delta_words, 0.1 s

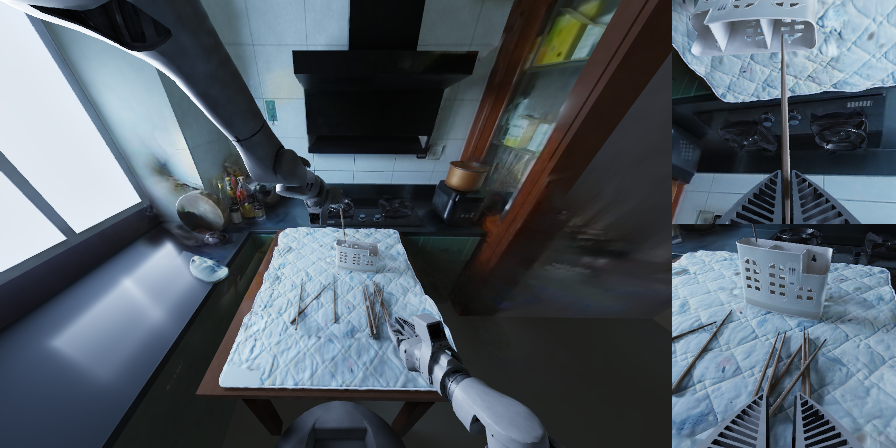R 184 576 324, -18 56 81, 97 0 22, 20. L 14 344 660, 33 59 74, -94 11 33, 5. Base. Camera 699, 0 55 84, 100 0 0

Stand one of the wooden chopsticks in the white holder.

R right 0 close 1 L right 3 down 12 near 1 tipaway 0 close 5 B500500500
